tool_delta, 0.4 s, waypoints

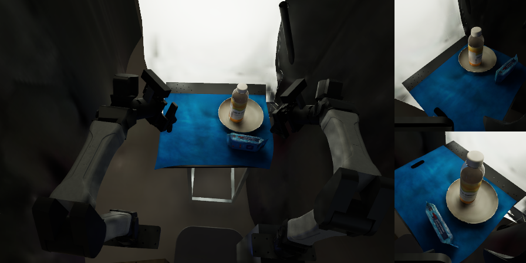R 292 670 468, -51 68 53, 69 -4 72, 74. L -95 618 472, 61 52 60, 65 9 -75, 74. Camera 852, 1 84 55, 100 -1 0

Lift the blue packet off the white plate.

R481483531538500474500 L495538538466505523500
